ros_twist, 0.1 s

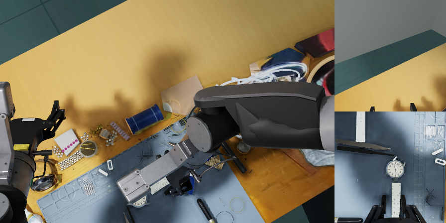R 322 13 18, -13 32 -94, 94 35 -1, 26. L 463 220 179, 80 -12 -59, -14 -99 0, 70. Camera 158 39 997, 30 -6 -95, -18 -98 0

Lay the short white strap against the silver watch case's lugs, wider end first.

right_twist: {linear: {x: 0.020, y: -0.057, z: 0.145}, angular: {x: 0.00, y: 0.00, z: 0.00}}
right_gripper: {position: 0.027}
left_twist: {linear: {x: 0.000, y: 0.000, z: 0.000}, angular: {x: 0.00, y: 0.00, z: 0.00}}
left_gripper: {position: 0.070}
